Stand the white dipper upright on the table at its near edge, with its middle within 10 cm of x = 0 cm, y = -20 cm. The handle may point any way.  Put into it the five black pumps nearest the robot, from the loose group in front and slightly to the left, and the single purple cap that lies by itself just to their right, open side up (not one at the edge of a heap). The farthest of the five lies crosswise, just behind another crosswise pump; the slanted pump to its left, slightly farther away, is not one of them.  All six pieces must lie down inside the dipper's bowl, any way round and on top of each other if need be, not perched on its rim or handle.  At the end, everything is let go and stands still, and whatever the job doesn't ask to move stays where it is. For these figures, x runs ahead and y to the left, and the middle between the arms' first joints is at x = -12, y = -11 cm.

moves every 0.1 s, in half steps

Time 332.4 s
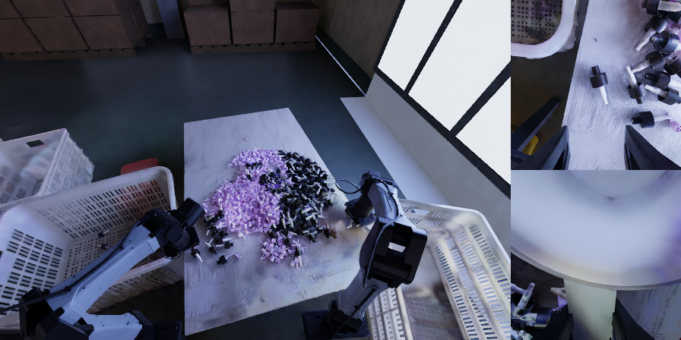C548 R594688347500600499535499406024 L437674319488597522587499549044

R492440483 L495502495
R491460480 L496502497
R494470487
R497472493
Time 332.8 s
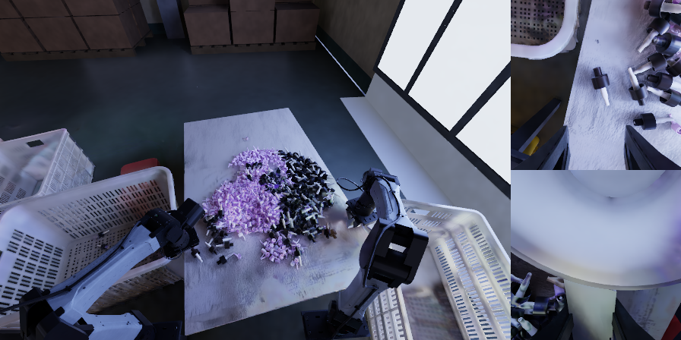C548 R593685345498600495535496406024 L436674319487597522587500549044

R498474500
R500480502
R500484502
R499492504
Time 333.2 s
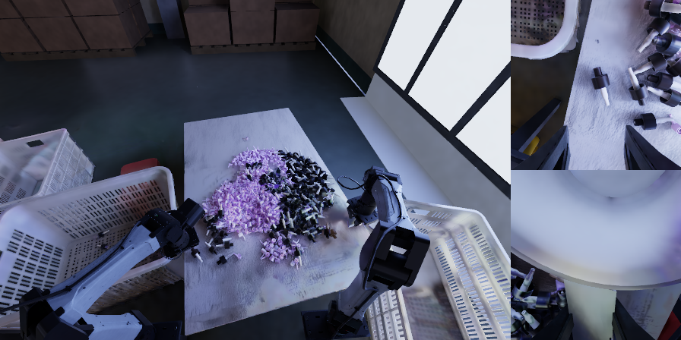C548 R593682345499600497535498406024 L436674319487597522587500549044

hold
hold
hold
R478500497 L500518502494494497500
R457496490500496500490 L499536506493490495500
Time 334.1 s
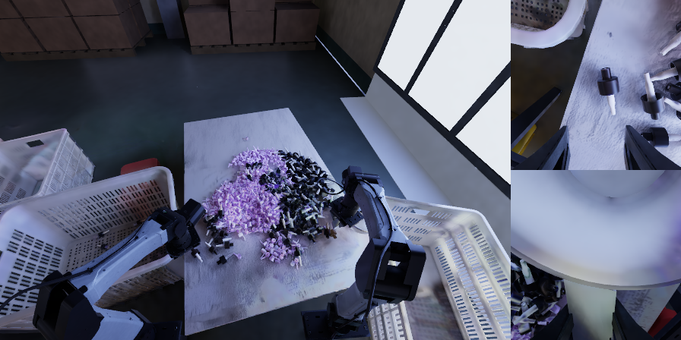C548 R573678341500600500554500416024 L434685320488599510581504559044

R343496437494436501490 L515564520483468475500
R346500430492434501490 L517564521484468473500
R356504415492434499490 L518560519489474478500
R364506404492436499490 L516554516493480481500
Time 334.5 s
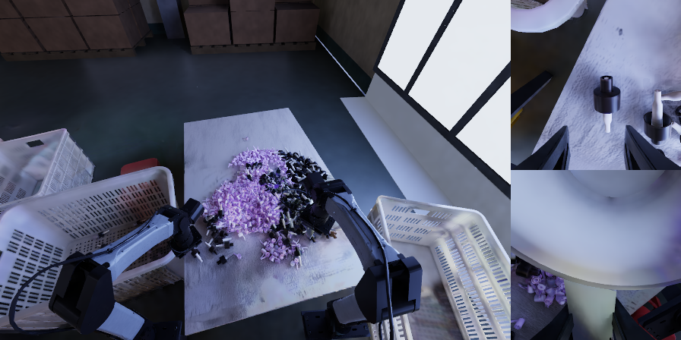C548 R546675331500600501582501443024 L434696322495600499572504569044

R377508388492436497490 L516532512498488486500
R388508379492436497490 L514516512502492488500
R404516365492438497490 L511502510501494490500
R415520359493438495490 L509500507501496492500
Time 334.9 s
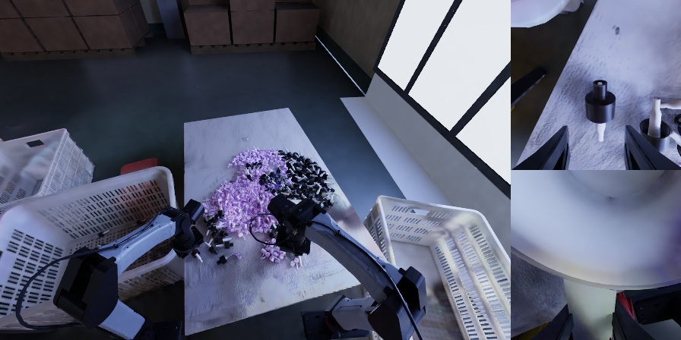C548 R525674311499600501598501480024 L435699323498600499570502571044

R432528349493440495490 L508500503499496494500
R443532347495440495490 L506500503499496494500
R464540343497448495490 L506500503
R472544342499458496490 L504500503
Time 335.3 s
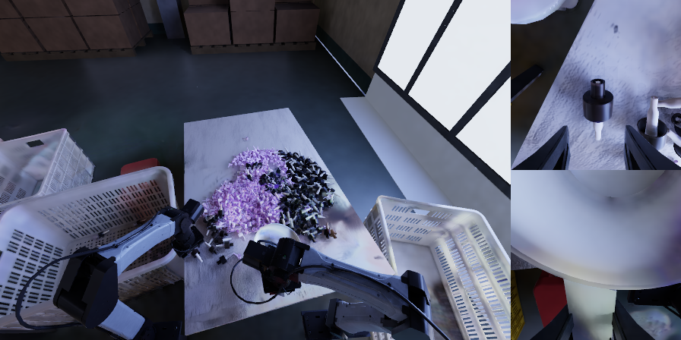C548 R516677285501600499598499519024 L436699323500600499569501572044

R481570362498478498490
R483592380
R488604428498510498490
R485600462500514500490
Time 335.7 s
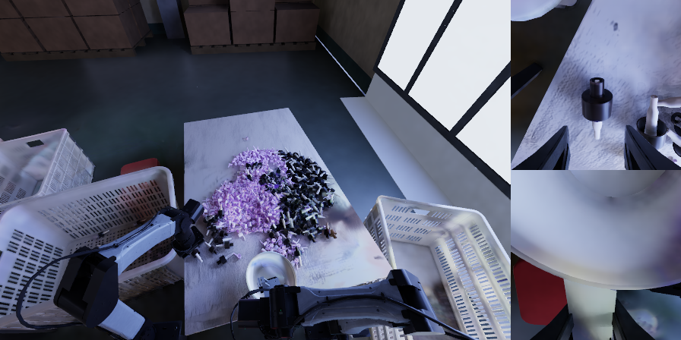C548 R515689266503600499596497529024 L436699323501600498569501572044

R484584488500514502490
R486572496500510502490
R488548498
R492532499
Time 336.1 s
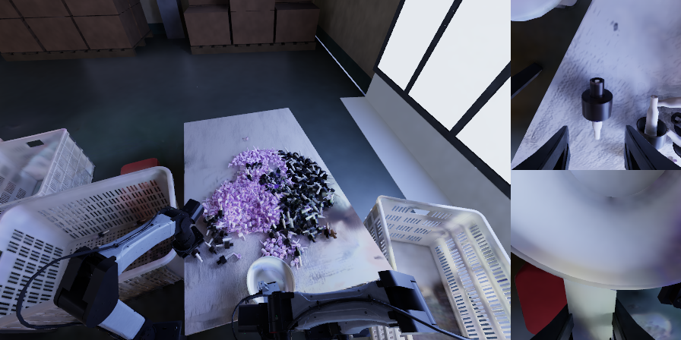C548 R513697266500600499597500524024 L436699323501600498569501572044

R498522498
R504522499
R506518499501500492535
R504514499501500492535
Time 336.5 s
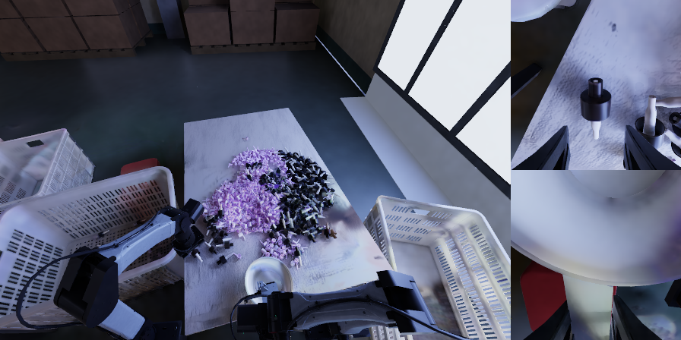C548 R512697266499600499597501523043 L436699323501600499569500572044

R506510499501498492528
R504508499
R504508499
R504508499
R504508499
R504506499
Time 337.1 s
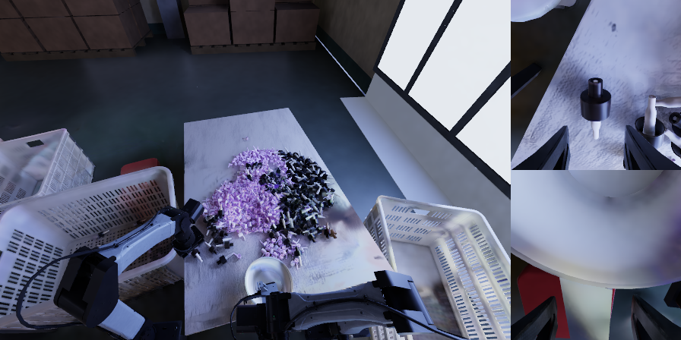C548 R512698266501600499597500523058 L436699323501600499569500572044

R504506501
R504502501
hold
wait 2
R502476500 L498510502
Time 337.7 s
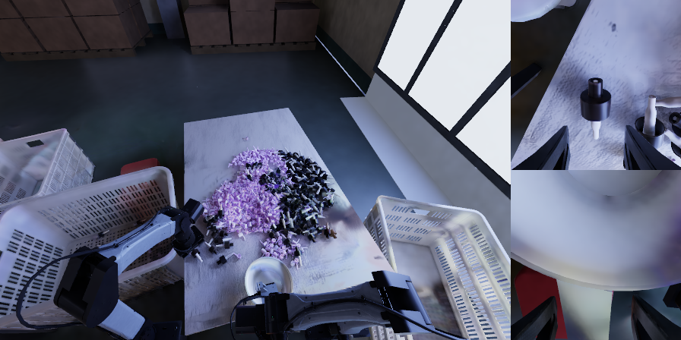C548 R513698265502600499597498524058 L436699323501600499569500572044

R500452500 L497522504
R502408514 L497544504
R512374528 L498562500
R539374570504504499500 L497562493
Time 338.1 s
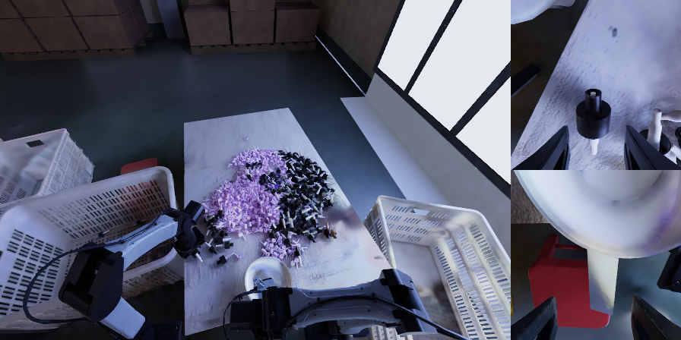C548 R509684267499600499597502524058 L436705324501600498568501573044

R566390606507510495500 L499550496
R593422630509510491512 L500528502
R600440633510508489512 L500516502
R607456628509502491515 L498510498
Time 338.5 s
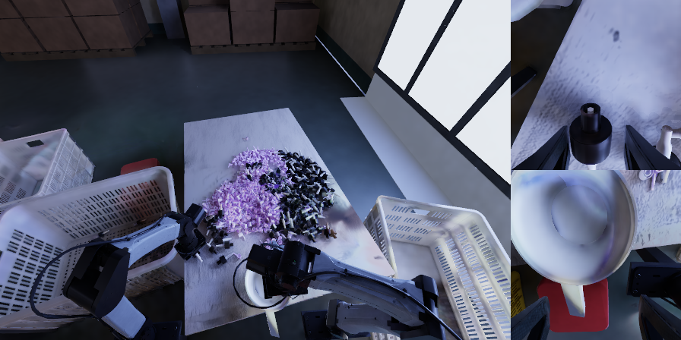C548 R518672286499600502599501511069 L436709325501600499568500573044

R610466625511500493509 L497510493
R621478614512496498513 L495510491
R627482605512494500508 L495508491
R634482592514494500512 L497504493500500502460
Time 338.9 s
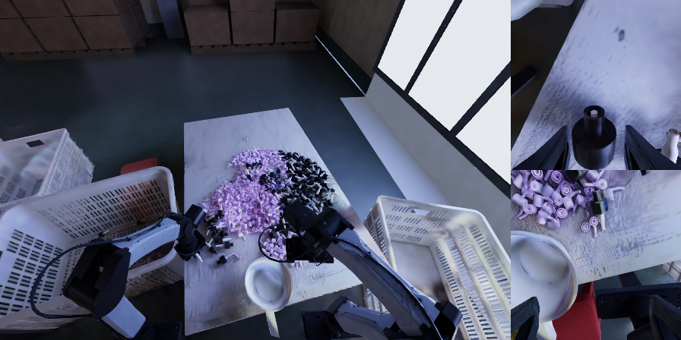C548 R541667309502600507600498498087 L436710324501600499568500573036

R636480582514492500509 L498502498500500502460
R633476573516490502510 L500500498500500502473
R631470573518490503505 L500500498500500502473
R601474561516484504500 L500484498500500502473
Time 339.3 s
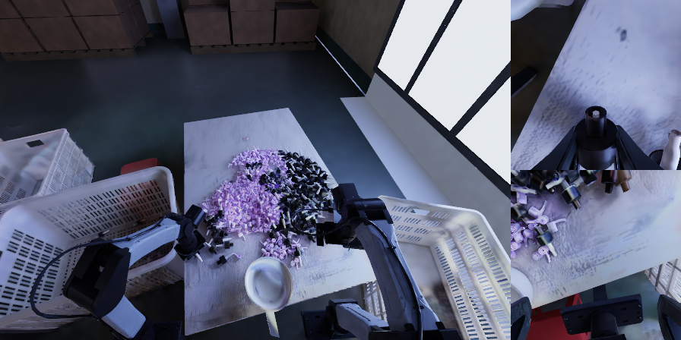C548 R566664318505599510599496489098 L436710324501600499568500573029

R570482550512480504500 L500468500
R529490534509480505500 L500434498
R505492525509484507500 L506402499
R493494519509488507500 L525386491
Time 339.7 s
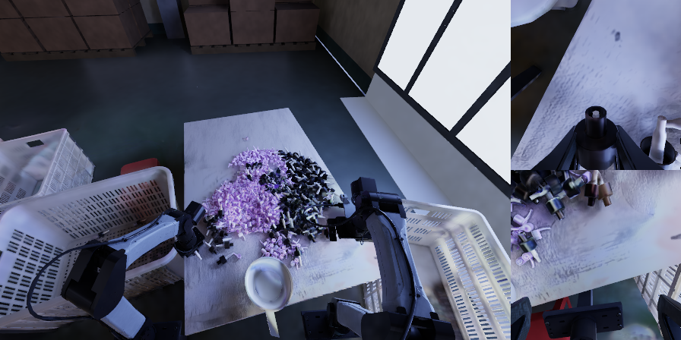C548 R573663322504599510600496497098 L436703325500600499568501573029

R494494517509494507500 L540384477
R494494515509498507500 L541410465
R496494516509500505500 L533434464
R496494514509500505500 L514458472496494499490
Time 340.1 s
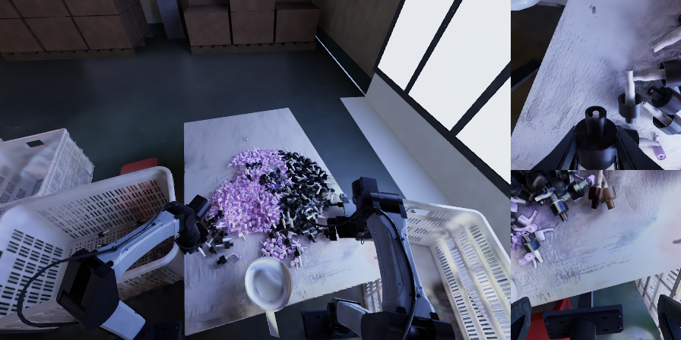C548 R572663323502599512600498498098 L442692323499600499570501572029

R496496512508500503500 L505470480
R499496508 L504474488
R500496502 L505474493
L505476495
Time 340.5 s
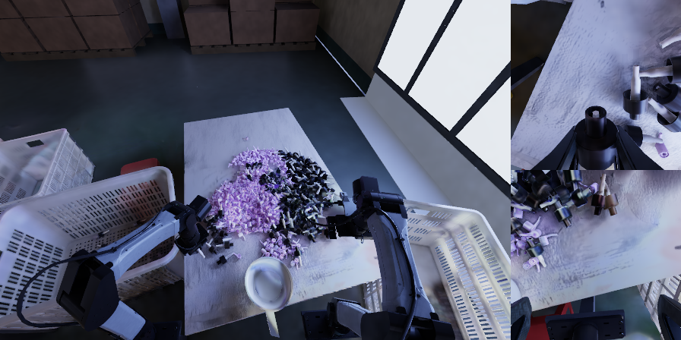C548 R572663324501599514600500498098 L442691322499600498568503573029

L507476495
L507478497
L506484499
L504494499
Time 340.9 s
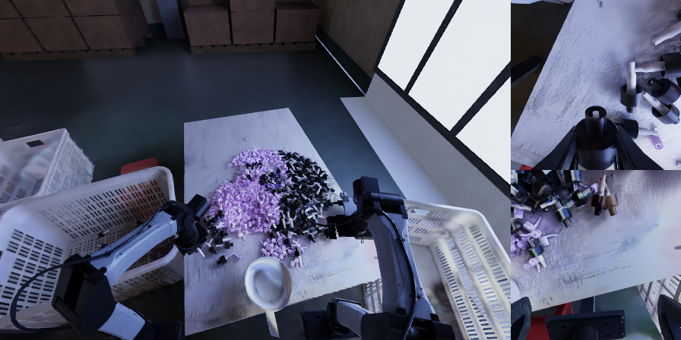C548 R572662324501599515600500498098 L443688321500600500568500573029

hold
hold
hold
hold
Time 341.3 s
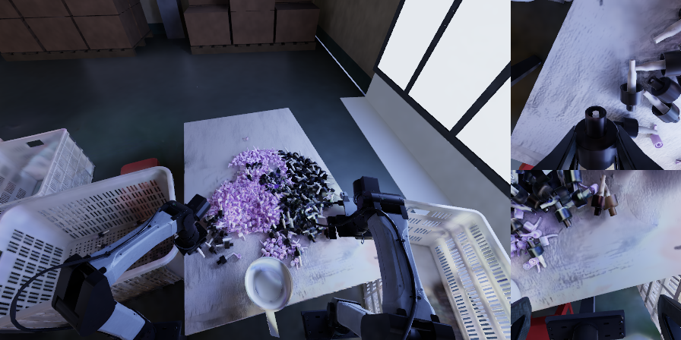C548 R572662324501599515600500498098 L443688321500600499568500573029

hold
hold
L523500493500502502490
L546496486500504502490
L591492472500510502490
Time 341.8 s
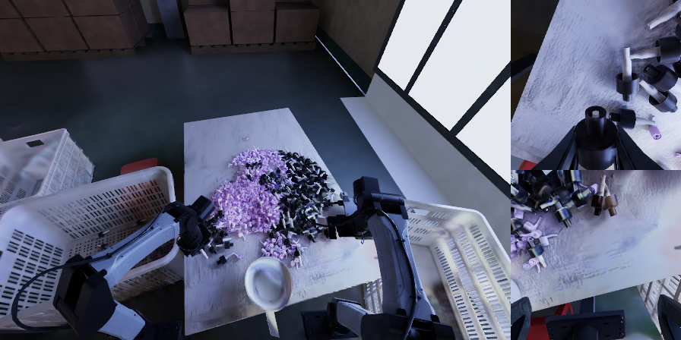C548 R572662324501599515600500498098 L448686319501600500570499571029

L620492464498512502490
L637498457495514503490
L642502453495514505490
L640506451495512505490
